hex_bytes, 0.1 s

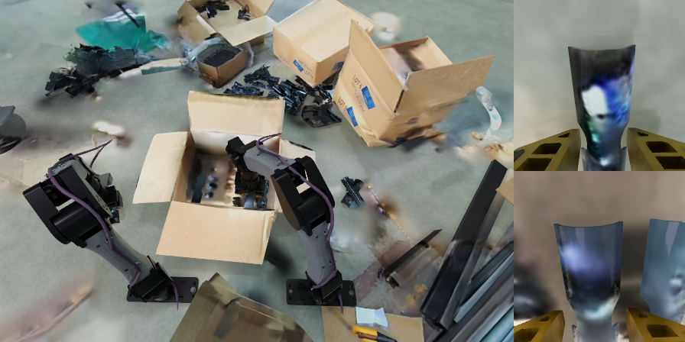R -11 851 408, 1 100 -2, 99 -1 -12, 42. L -485 857 352, 0 100 -1, 94 0 34, 31. Camera 869, 1 86 51, 100 -1 0

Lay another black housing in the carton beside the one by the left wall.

80B7F677882C83C7F99077F88037CF80780D805C61
